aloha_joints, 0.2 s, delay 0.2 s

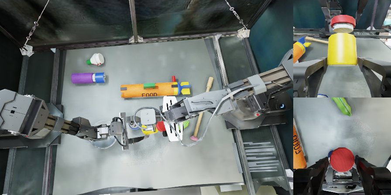R joints 11 -3 19 -3 57 13, -69 -83 161, -1 28 -96, -100 -1 1, 52. L joints -16 26 46 -20 -67 6, -69 -17 95, 2 -100 -9, -100 -2 1, 52. Camera -181 -17 835, 32 -1 -95, -9 -100 -1
[-0.281, 0.448, 0.800, -0.344, -1.177, 0.106, 0.84, 0.186, -0.051, 0.326, -0.059, 0.997, 0.224, 0.84]

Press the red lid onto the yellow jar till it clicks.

[-0.281, 0.448, 0.800, -0.344, -1.177, 0.106, 0.58, 0.181, -0.032, 0.315, -0.059, 0.985, 0.214, 0.58]
